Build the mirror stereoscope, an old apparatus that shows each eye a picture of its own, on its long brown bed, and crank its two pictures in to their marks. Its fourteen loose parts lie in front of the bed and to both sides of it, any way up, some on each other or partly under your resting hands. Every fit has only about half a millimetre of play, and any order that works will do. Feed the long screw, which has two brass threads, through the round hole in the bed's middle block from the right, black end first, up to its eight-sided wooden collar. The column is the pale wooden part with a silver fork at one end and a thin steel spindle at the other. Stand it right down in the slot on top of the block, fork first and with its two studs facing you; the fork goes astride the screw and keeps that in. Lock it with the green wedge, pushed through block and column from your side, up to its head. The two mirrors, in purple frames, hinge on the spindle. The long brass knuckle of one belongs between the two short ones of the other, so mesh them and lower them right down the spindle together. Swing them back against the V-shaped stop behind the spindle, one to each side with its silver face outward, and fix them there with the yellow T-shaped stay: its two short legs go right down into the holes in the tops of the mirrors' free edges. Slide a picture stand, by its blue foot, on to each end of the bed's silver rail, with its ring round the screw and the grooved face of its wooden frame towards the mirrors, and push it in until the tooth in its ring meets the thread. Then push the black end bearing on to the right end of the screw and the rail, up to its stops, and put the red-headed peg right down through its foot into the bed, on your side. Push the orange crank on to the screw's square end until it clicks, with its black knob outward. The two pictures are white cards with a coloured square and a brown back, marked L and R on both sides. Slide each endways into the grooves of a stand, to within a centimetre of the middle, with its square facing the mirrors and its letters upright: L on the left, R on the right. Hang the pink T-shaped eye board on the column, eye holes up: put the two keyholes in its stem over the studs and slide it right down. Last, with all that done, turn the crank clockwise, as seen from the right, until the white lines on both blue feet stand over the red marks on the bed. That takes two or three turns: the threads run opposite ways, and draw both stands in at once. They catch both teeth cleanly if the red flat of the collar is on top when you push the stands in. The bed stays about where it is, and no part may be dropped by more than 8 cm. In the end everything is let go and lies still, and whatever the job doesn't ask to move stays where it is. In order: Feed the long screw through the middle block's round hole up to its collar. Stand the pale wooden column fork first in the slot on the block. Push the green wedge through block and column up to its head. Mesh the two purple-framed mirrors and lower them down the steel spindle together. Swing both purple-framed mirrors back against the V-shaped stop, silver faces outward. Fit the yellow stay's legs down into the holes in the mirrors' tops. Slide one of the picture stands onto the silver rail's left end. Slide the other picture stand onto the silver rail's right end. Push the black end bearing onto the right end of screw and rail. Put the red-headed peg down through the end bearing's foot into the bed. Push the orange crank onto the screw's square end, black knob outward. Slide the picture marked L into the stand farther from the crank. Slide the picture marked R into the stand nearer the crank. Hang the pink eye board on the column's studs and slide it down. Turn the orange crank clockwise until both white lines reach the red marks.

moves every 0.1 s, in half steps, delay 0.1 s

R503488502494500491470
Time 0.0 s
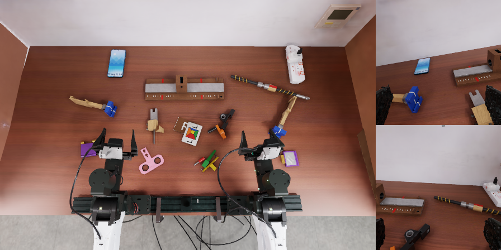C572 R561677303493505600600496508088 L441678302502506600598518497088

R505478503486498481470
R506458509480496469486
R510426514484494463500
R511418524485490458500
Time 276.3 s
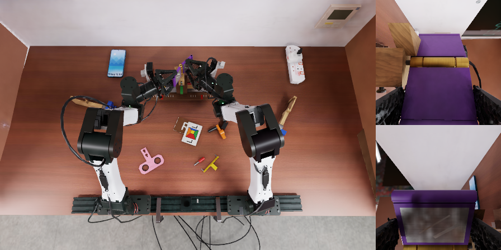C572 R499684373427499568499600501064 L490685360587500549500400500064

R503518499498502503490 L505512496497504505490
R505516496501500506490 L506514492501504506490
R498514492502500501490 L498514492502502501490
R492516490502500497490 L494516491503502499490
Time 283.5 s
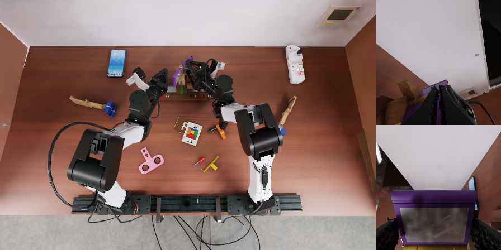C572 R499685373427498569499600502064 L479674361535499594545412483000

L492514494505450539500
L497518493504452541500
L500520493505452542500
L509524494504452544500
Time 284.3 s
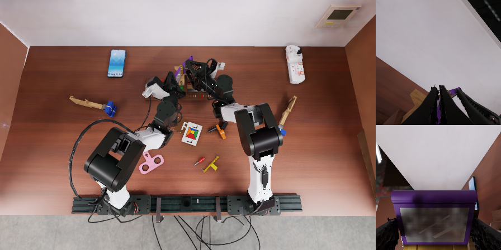C572 R499685373427498569499600502064 L485674357497493600574433498000

L522554488489470534500
L522560486488474533500
L529562481487478530500
L528564483486480529500
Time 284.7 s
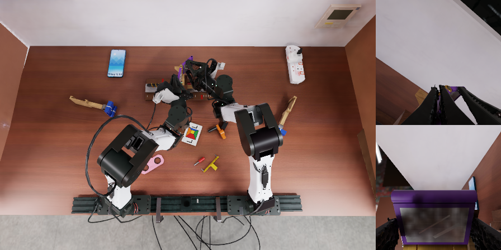C572 R499685373427498569499600502064 L488675355484490598580441508000

L523558487485482526500
L517542492489486519500
L513528502492490516500
L512528511493490514500
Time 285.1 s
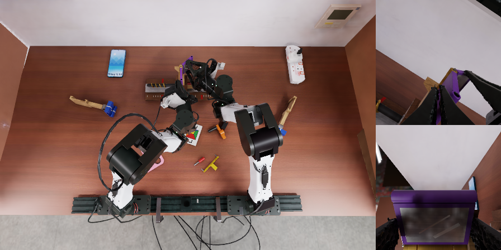C572 R499685373427498569499600502064 L490680353478493597584448515000

L513532516493492514500
L512538518492492516500
L511536517492492516500
L509532511491494513500
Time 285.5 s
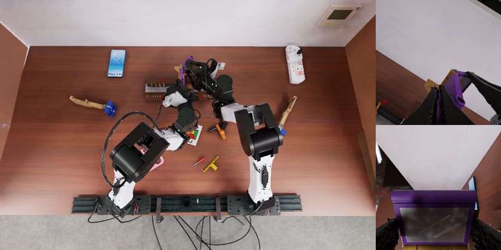C572 R499685373427498569499600502064 L491680354475492597585451518000

L510530507492496512500
L508528506493496510500
L508528506493496510500
L508528506493496510500
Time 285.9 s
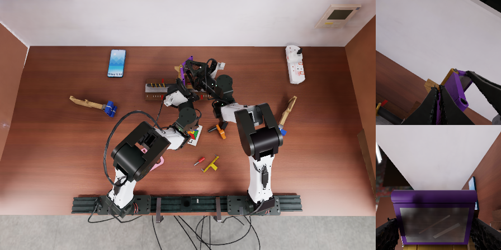C572 R499685373427498569499600502064 L491680355475492596585452519000

L509530504493498510500
L508526503494498508500
L506514502497498505500
L503504502
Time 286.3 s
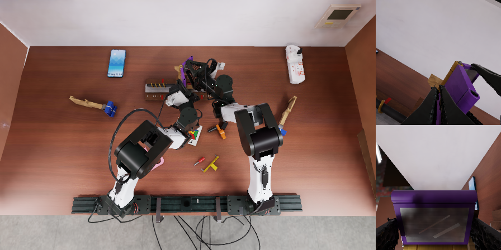C572 R499685373427498569499600502064 L491684356474494596587455521000

hold
hold
L504502498
L504502498
L503502499
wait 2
L491492496502510497500
L477484494504518493500
L468484498504522493500
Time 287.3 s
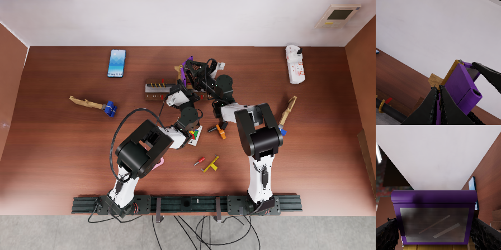C572 R499685373427498569499600502064 L492685356474495597588457521000

L462470506507524490500
L464460514509522489500
L470462516509524489500
L475470519508524491500
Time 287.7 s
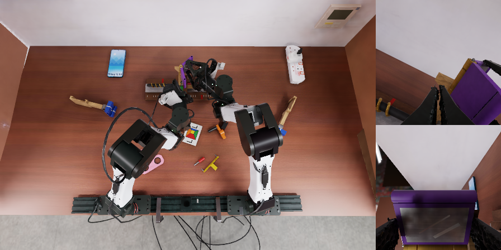C572 R499685373427498569499600502064 L487686357483496598590458514000

L475474519506524492500
L482476527506524492500
L489480534504524493500
L493480536504526493500
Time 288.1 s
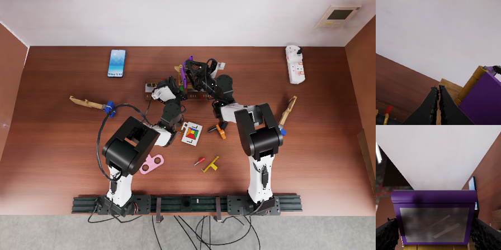C572 R499685373427498569499600502064 L484687361492496600590457506000

L497478537507526493500
L500480536506526494500
L503488536503528495500
L505494535501528496500
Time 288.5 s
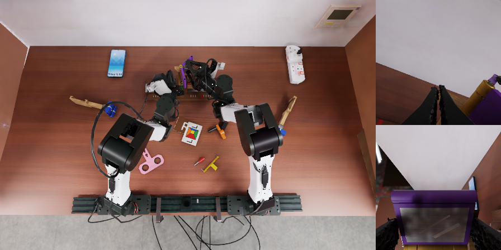C572 R499685373427498569499600502064 L483684367503495600590456495000

L506496531501526496500
L506494523502522494500
L507494519503518495500
L505496518501516496500
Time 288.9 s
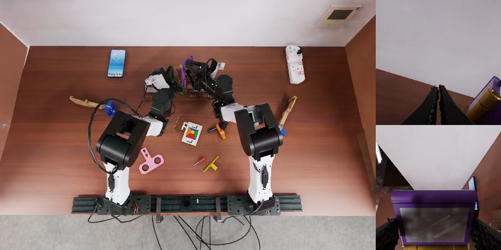C572 R499685373427498569499600502064 L484684371513495599589456486000

L502496516501514496500
L500494514501512496500
L492494512502506497500
L484496509503500499500
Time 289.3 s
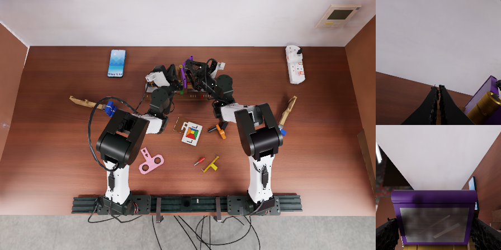C572 R499685373427498569499600502064 L486684373519495598588456481000

L484496506
L484494506
L484492506
L484492506
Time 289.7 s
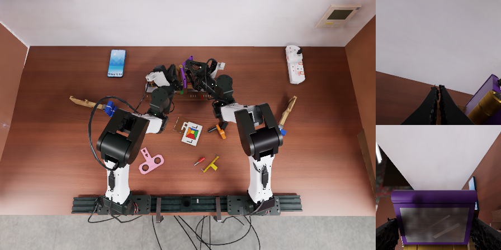C572 R499685373427498569499600502064 L486685373519495598588456481000

L484492506
L488492504
L494492501
L500496500
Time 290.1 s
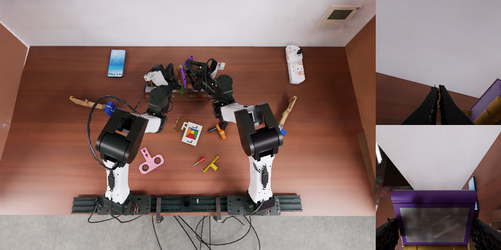C572 R499685373427498569499600502064 L484685374518494598588456481000

hold
hold
R500500500500500500526 L492492476
R500500500500500500526 L486484452503498499500
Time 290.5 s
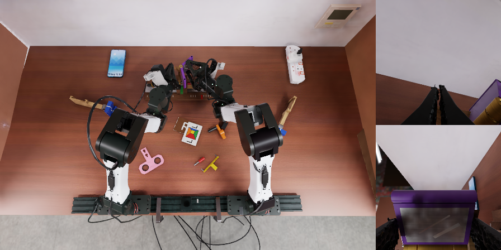C572 R499685373427498569499600502065 L484684374519494598588456480000

R515482488504500501521 L480490436
R529466478506502502500 L481480435
R524474478 L489474452
R534490477 L488486463501500498500
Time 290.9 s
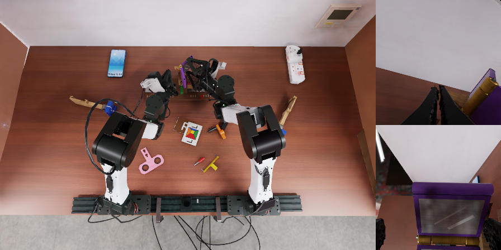C572 R500680371427495568498600505088 L481685367519494598588456481000

R539514473 L490496469
R537528474 L490498472498500499500
R531532480494500498500 L493492478
R524530482494500498500 L495486482
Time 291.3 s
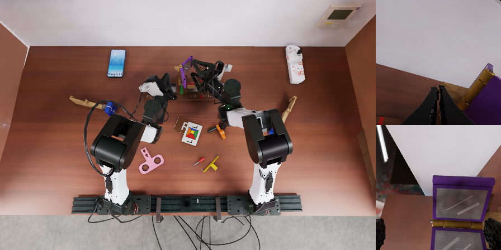C572 R505679367428494569497600506088 L480687364519495598588456481000

R522530486494500498500 L496482485
R519528489494500498500 L496482485
R518526491 L497482486
R518526491 L496482485
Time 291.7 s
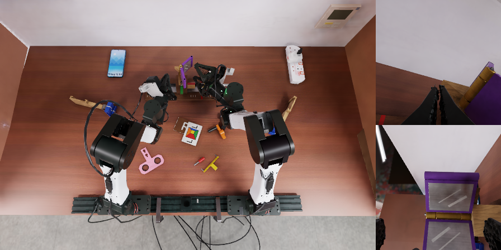C572 R508681365428495569498600505088 L480687363519495598588456481000

R519526489494500498500 L498484489
R518528491494500498500 L499492494
R514522493
R509518497 L501504498
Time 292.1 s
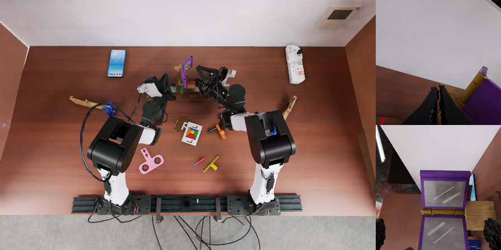C572 R509683363428496569498600504088 L479684362519494598588456480000

R508516498
R508514498
R508514498
R508514498
R507514500
R504512501
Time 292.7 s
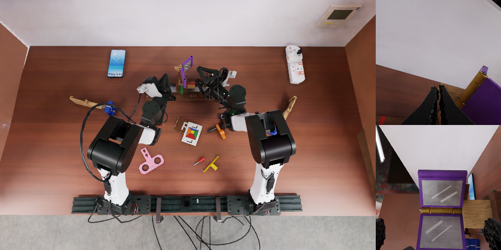C572 R510683363427497569498600503088 L479684362519494598587456481000

R503510499
R500510500
R500510500
R500508500
